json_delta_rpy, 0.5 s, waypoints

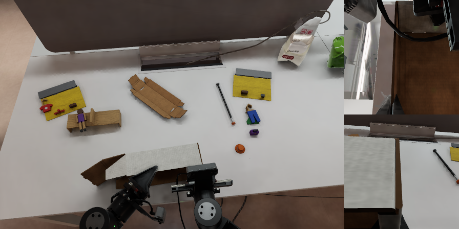R 372 -87 97, 98 3 -21, 4 -100 1, 9. L 337 41 160, 74 -68 0, 0 0 -100, 3. Camera 164 0 748, 51 -3 -86, -6 -100 0

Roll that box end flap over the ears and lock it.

{"right": {"position": {"x": 2.4, "y": -2.0, "z": -0.3}, "rotation": {"roll": 0.4, "pitch": 0.0, "yaw": -0.4}, "grip": 0.00}, "left": {"position": {"x": -2.5, "y": -1.5, "z": -1.9}, "rotation": {"roll": 0.2, "pitch": 0.2, "yaw": -0.7}, "grip": 0.30}}
